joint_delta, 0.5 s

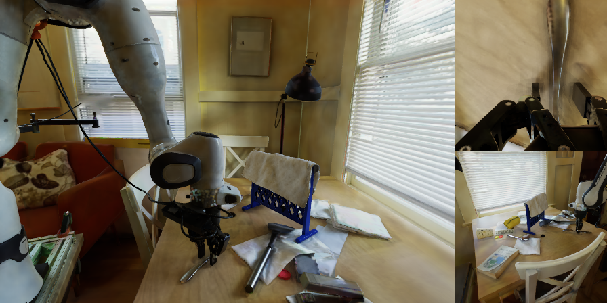R joints 1 20 -2 -146 2 167 -33, 445 -9 13, 0 1 -100, -51 86 0, 42. Camera 286 -528 430, 38 90 -21, 92 -39 1

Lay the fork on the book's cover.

R500494500498499496498459
